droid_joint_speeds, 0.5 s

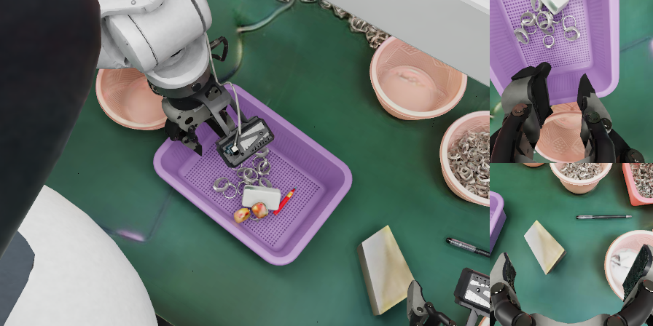R joints -109 -77 123 -134 -50 -29 63, 353 -335 205, 78 24 -58, 30 -96 0, 121. L joints 40 -59 -33 -105 30 -45 -88, 334 65 136, -6 -26 -96, -98 21 0, 25. Camera 128 -173 949, 25 20 -95, 63 -78 0

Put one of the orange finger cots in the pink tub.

[0.00, 0.00, 0.00, 0.00, 0.00, 0.00, 0.00, 0.00, -0.46, -0.74, 0.72, 0.57, 0.16, -0.38, 0.01, 0.79]
